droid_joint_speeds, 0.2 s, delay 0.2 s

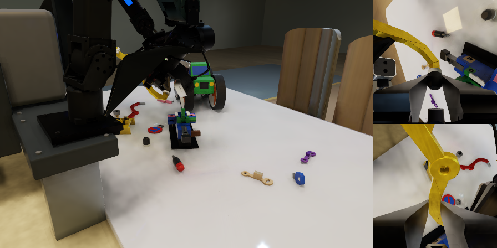R joints 9 95 41 -33 -46 63, 222 -89 209, -9 73 -68, 83 43 35, 15. L joints -28 122 69 -16 48 -16, 296 -63 170, -19 -75 -64, 27 59 -76, 21. Camera -146 -737 383, 56 74 -37, 79 -61 0

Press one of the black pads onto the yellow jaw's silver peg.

[0.00, 0.00, 0.00, 0.00, 0.00, 0.00, 1.00, -0.02, -0.06, -0.05, 0.06, -0.10, -0.02, 0.89]
